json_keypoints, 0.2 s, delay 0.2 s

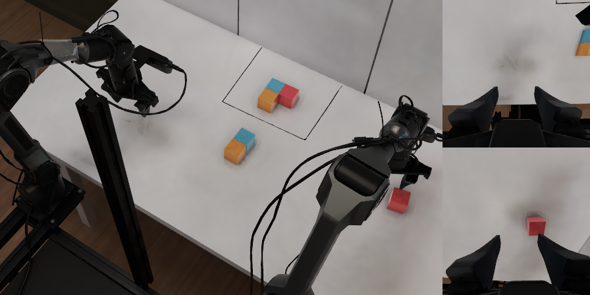R 416 -347 88, -1 -2 -100, 17 -99 2, 72. L 255 243 135, 7 -1 -100, -2 -100 1, 72. Camera -371 -396 1270, 47 29 -84, 53 -85 0
{"right": {"points": [416.8, -345.1, 208.0, 408.6, -301.9, 87.2, 423.8, -392.5, 88.7]}, "left": {"points": [247.1, 244.9, 255.2, 254.0, 197.2, 136.1, 256.1, 289.1, 134.9]}}

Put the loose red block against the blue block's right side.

{"right": {"points": [425.4, -378.8, 199.2, 414.5, -334.2, 79.1, 431.0, -424.9, 79.3]}, "left": {"points": [247.1, 245.0, 255.2, 253.9, 197.2, 136.0, 256.2, 289.5, 134.9]}}
